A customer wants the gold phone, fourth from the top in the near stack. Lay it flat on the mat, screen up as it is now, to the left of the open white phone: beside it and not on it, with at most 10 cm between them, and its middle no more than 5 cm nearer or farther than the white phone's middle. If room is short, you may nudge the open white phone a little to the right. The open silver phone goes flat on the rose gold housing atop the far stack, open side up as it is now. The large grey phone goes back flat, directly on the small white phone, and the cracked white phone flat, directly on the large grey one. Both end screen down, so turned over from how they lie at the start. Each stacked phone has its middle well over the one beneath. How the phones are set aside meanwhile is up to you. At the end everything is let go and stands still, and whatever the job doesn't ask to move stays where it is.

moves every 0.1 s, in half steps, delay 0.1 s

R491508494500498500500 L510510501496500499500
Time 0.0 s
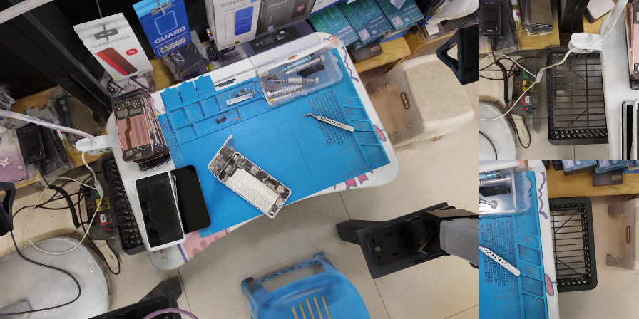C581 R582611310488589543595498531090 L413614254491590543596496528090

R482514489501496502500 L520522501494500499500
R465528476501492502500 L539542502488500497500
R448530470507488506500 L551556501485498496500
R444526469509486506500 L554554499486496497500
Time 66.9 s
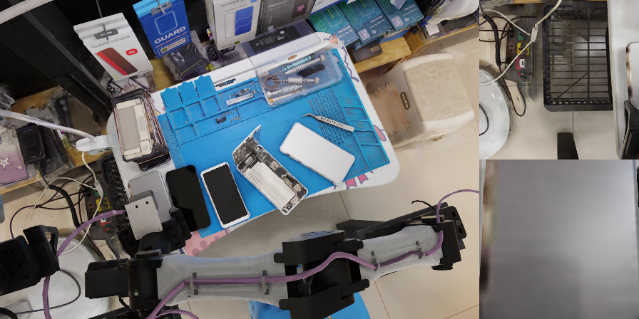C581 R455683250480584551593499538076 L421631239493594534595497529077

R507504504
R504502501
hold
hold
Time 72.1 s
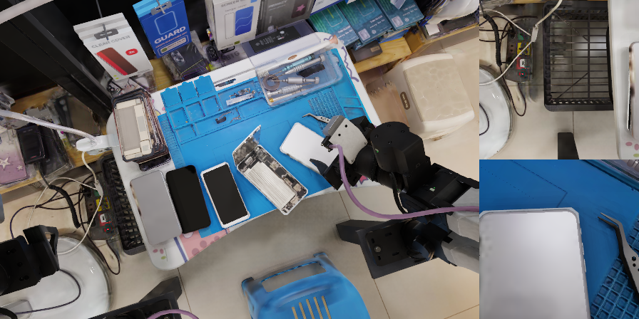C581 R545675288448573545557490581089 L421631239493594534595497530077

R473474501507486514500
R475474502507488514500
R477474502507488514500
R477476502507488514500
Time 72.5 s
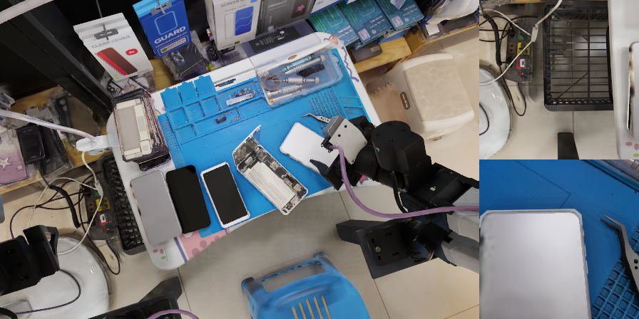C581 R544674288447572544556490583089 L421631239493594534595497530077

R479478503505490512500
R485484502504494507500
R491488502503496505500
R496492501
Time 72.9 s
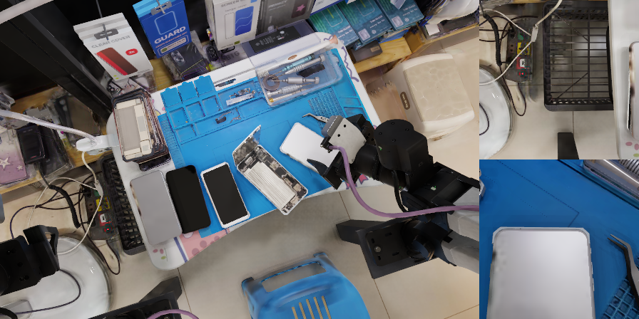C581 R542672288442569544553491584089 L421631239493594534595497530077

R498496501
hold
hold
hold
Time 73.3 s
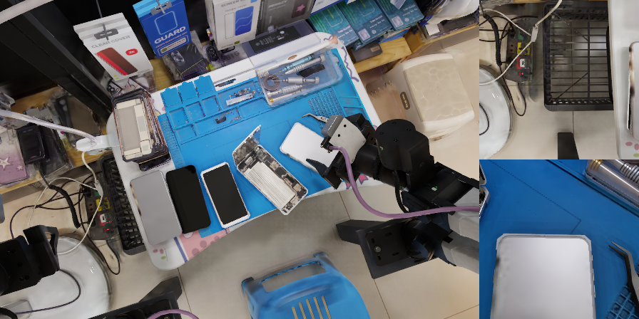C581 R541671288441568544552491585089 L421631239493594534595497530077

hold
R502506499499502498500
R505510497495502495500
R510524492490502491500
R516538488485502488500
R517548482481502485500
R520550480480502482500
R520544480481502485500
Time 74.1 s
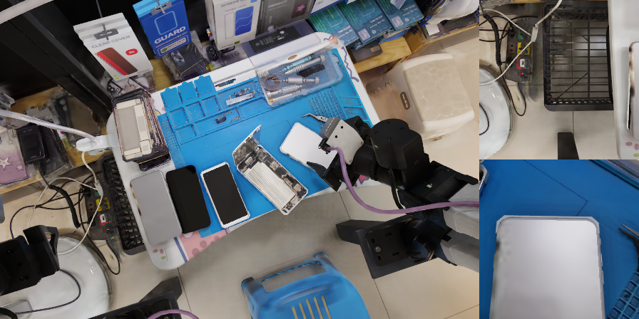C581 R542676286444573539551493586090 L421631239493594534595497530077

R517538482483500485500
R516532486487502488500
R514528487487502488500
R514524487488502489500
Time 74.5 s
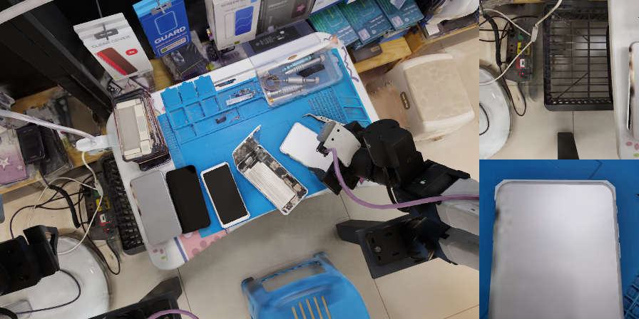C581 R544681284448578534551496586090 L421631239493594534595497530077

R513522489490500491500
R511520490490500491500
R511522490490500491500
R508516492492500492500
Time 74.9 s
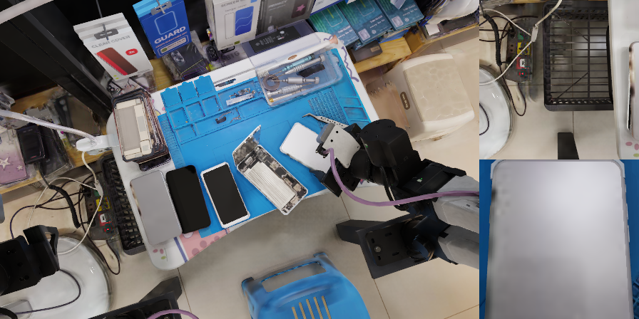C581 R545684283450581531551498586090 L421631239493594534595497530077

R506508493493500494500
R503504497
R503504497
R503502497
R503502497
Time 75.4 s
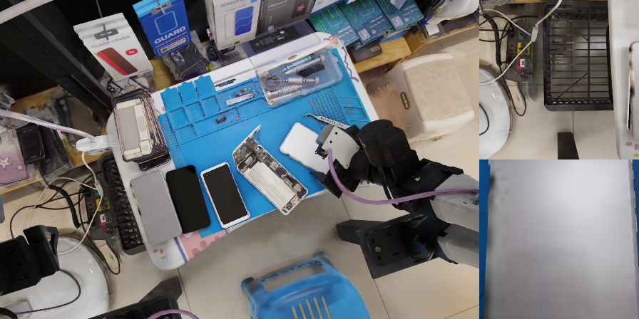C581 R546685282452582530551499586090 L421631239493594534595497530077

R503502497
R503504497
R503504497
hold
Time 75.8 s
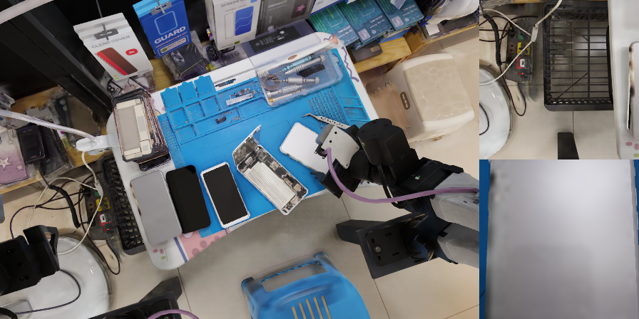C581 R546685282453583529551500586090 L421631239493594534595497530077

hold
hold
hold
R500498502502500500474
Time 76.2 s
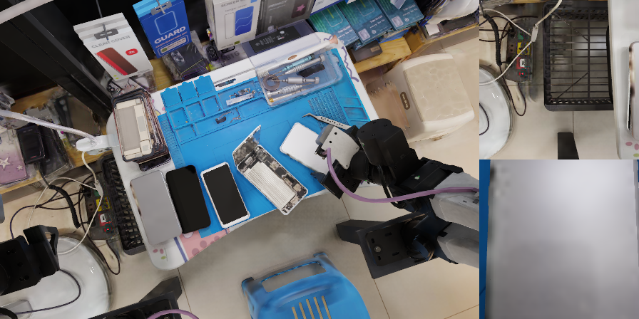C581 R546686282453584528551500586090 L421631239493594534595497530077

R500500502502500500474
R500498502502500500486
R500500502502500500487
R500498502502500500487
hold
R500488502
R501476502
R496452493502502500490
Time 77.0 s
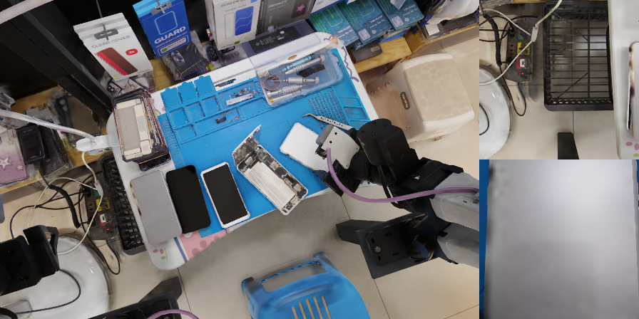C581 R547685281453584528551500586078 L421631239493594534595497530077

R485428486501504502490
R470432463501508502490
R464450441498512501490
R475478436494518499490
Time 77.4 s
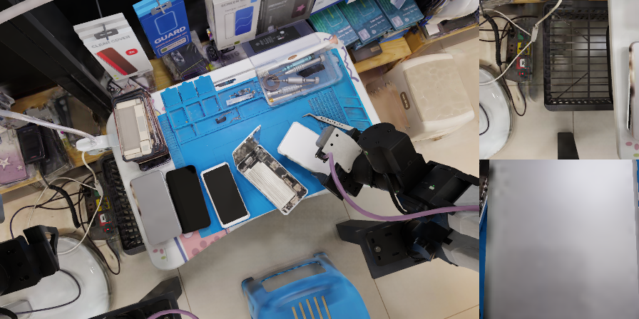C581 R544677280452582531550497586078 L421631239493594534595497530077

R481490439493526496490
R476484448498532500490
R464476447501534504490
R458472448502536507490
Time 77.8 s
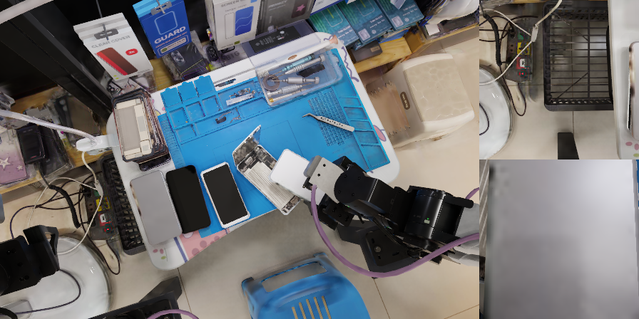C581 R538676263456586527549498587078 L421631239493594534595497530077

R457472452504538509490
R458472454504540509490
R449472458505540512490
R442474462505540512490
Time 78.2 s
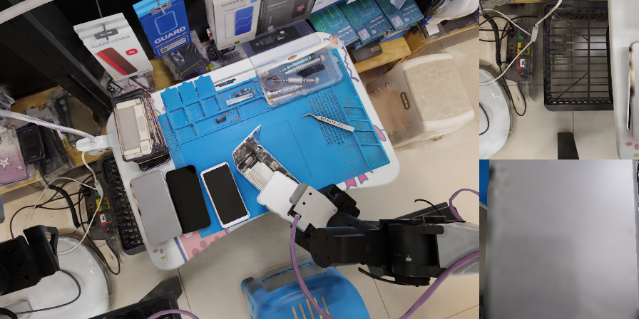C581 R532674251459586530555497584078 L421631239493594534595497530077

R440476468505538512490
R431476478505538512490
R425478485508536510490
R421480488508534508490
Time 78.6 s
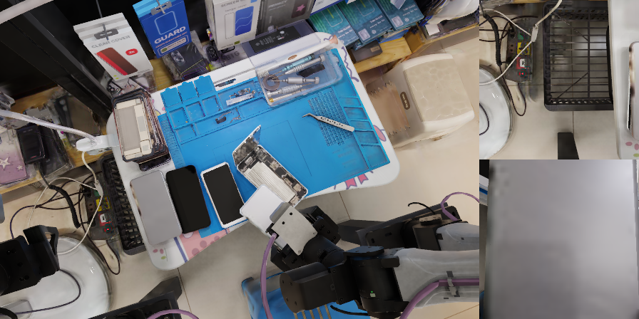C581 R523673243462586534564497577078 L421631239493594534595497530077

R421482486508530508490
R423484486509528506490
R425484487509528504490
R424486491510528502490
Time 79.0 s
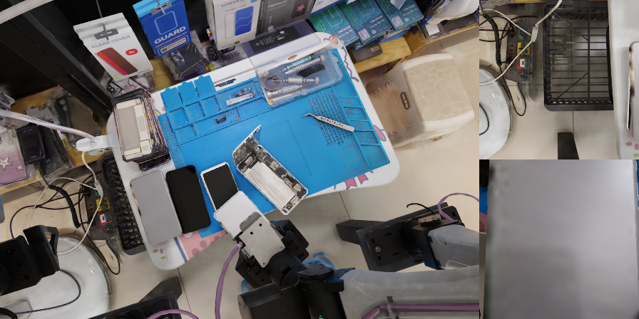C581 R507672238465585539574499568078 L421631239493594534595497530077

R425486493510528502490
R433488497510526501490
R435492512511524499490
R435494527513522497490
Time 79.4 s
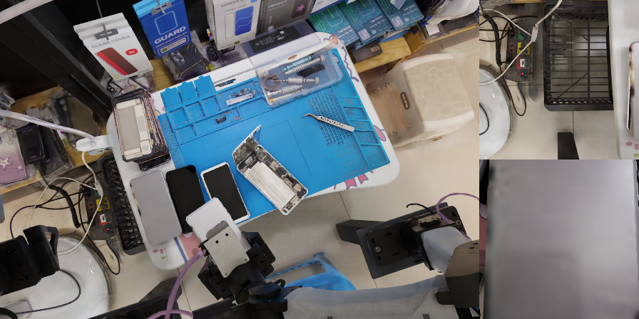C581 R491672234468585542581501559078 L421631239493594534595497530077

R439496536513522497490
R439496550513522497490
R439496559513520497490
R436496562514520495490
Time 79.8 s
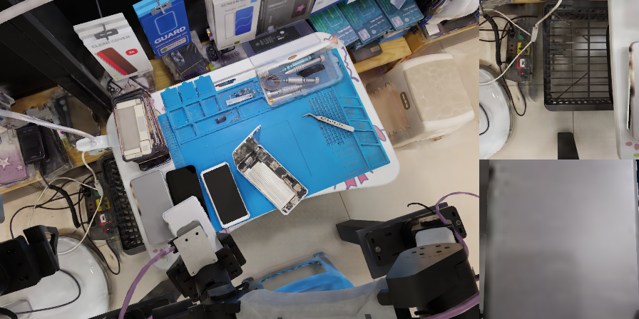C581 R480672235471585544585501553078 L421631239493594534595497530077

R435498560512518495490
R436498558512518495490
R445500554512516493490
R470500544513514491490
